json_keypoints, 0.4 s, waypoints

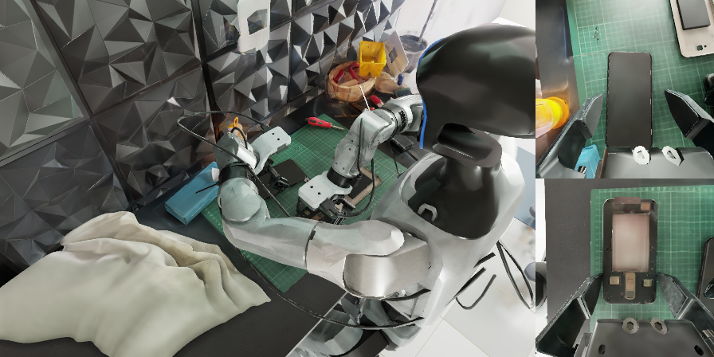R 181 25 28, 2 49 -87, 100 -4 1, 74. L 324 1 33, -12 -57 -81, -98 17 2, 81. Camera -38 367 663, 45 -43 -78, -69 -73 0
{"right": {"points": [177.8, -34.7, 132.1, 133.7, 26.4, 27.5, 227.9, 23.0, 28.3]}, "left": {"points": [337.9, 69.9, 130.1, 274.1, 9.6, 34.1, 373.4, -7.7, 31.9]}}

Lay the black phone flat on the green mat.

{"right": {"points": [179.8, -31.8, 126.0, 143.6, 26.4, 19.5, 224.4, 23.6, 21.2]}, "left": {"points": [337.9, 69.9, 130.1, 273.4, 9.7, 34.1, 374.1, -7.8, 31.8]}}
